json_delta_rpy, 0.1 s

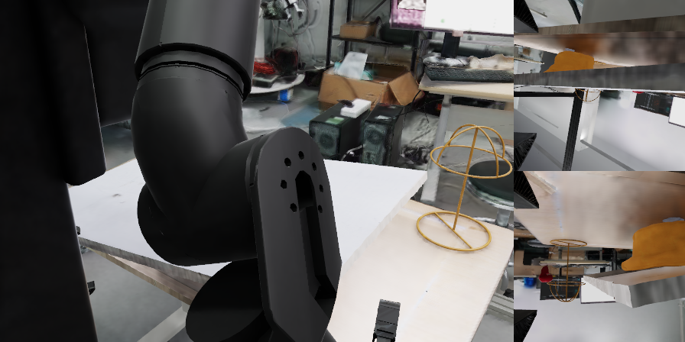R 125 -391 93, 95 29 -7, 7 2 100, 108. L 10 109 58, 85 -53 7, 3 17 98, 108. Camera -393 -552 589, 72 54 -45, 60 -80 0

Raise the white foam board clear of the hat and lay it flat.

{"right": {"position": {"x": -0.2, "y": -0.1, "z": 0.3}}, "left": {"position": {"x": 0.7, "y": -2.7, "z": -0.1}, "rotation": {"roll": -0.1, "pitch": -0.1, "yaw": -0.4}}}
